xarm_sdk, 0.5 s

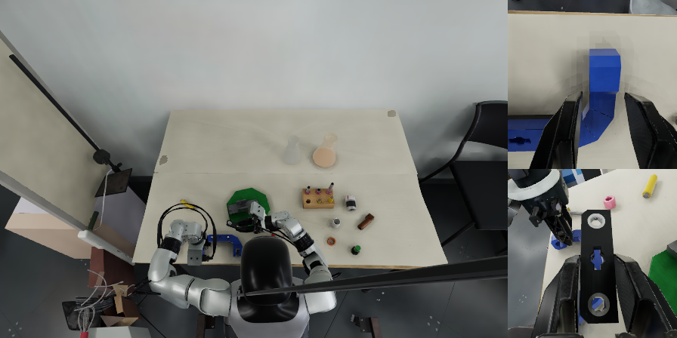R 262 87 92, 2 96 -29, 93 -12 -34, 24. L 210 237 19, -1 5 -100, 5 100 5, 31. Camera -96 17 1053, 53 1 -85, -3 -100 -3
right.set_servo_cartesian([261.8, 87.4, 91.5, -130.1, -63.5, 35.8])
right.set_gripper_position(241)
left.set_servo_cartesian([209.7, 236.9, 19.0, 177.1, -0.6, 177.4])
left.set_gripper_position(320)

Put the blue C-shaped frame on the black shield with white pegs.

right.set_servo_cartesian([261.7, 87.6, 91.8, -130.1, -63.5, 35.8])
right.set_gripper_position(0)
left.set_servo_cartesian([209.5, 235.0, 60.7, 177.8, -0.4, 177.4])
left.set_gripper_position(333)
